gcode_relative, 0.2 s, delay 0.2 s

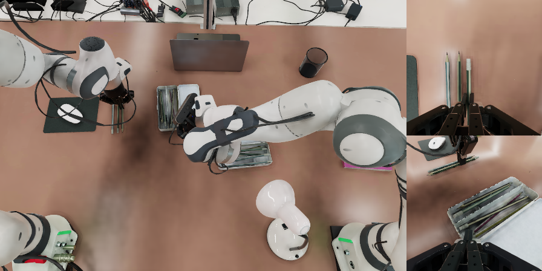R 422 115 36, 30 61 -74, 91 -43 1, 1. L 503 352 29, -1 3 -100, 16 -99 -3, 6. Camera -23 14 965, 39 0 -92, 3 -100 1

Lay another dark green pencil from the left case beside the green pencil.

T1 G91 G1 X0.0 Y0.0 Z0.0 A0.0 B0.0 C0.0 S0.2
T2 G91 G1 X0.0 Y0.0 Z0.0 A0.0 B0.0 C0.0 S0.3
